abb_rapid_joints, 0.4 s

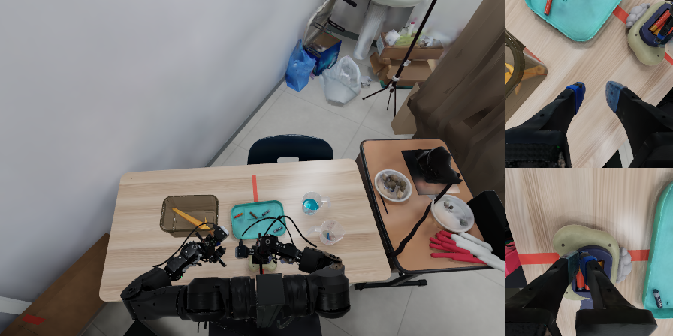R joints 30 17 -70 88 29 25 -68, 194 22 58, 0 24 -97, 100 -2 0, 0. L joints -11 -70 48 112 -50 -9 34, 232 151 129, 34 -41 -85, -76 -65 0, 24. Camera -109 45 1244, 53 -2 -85, -4 -100 0
T_ROB_R: MoveAbsJ [29.5,17.4,-70.0,87.6,28.7,25.2,-68.0], vmax, fine, tool0;
T_ROB_R: g_MoveTo 0.0;
T_ROB_L: MoveAbsJ [-11.1,-69.8,47.9,111.7,-49.8,-8.8,34.1], vmax, fine, tool0;
T_ROB_L: g_MoveTo 23.6;

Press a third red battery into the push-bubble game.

T_ROB_R: MoveAbsJ [29.1,21.1,-68.5,91.3,30.1,26.0,-67.5], vmax, fine, tool0;
T_ROB_R: g_MoveTo 13.4;
T_ROB_L: g_MoveTo 24.2;
